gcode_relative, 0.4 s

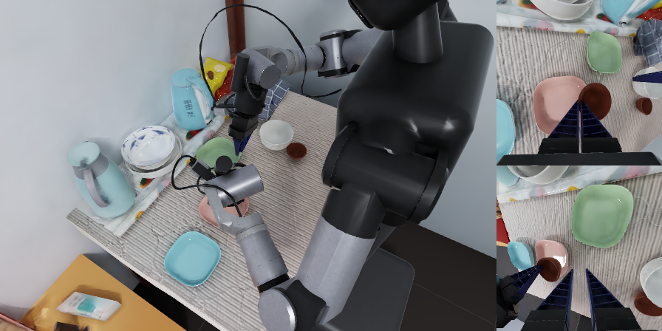R 372 21 127, 11 32 -94, 3 -95 -32, 26. L 344 154 99, 43 -37 -82, -16 -93 34, 5. Camera 16 545 894, 31 -51 -80, -86 -52 0

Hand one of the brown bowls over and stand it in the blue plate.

T1 G91 G1 X51.1 Y-72.8 Z-44.4 A2.2 B-17.2 C-15.2 S26.0
T2 G91 G1 X-11.3 Y111.3 Z-9.3 A-0.1 B0.0 C-0.1 S0.0
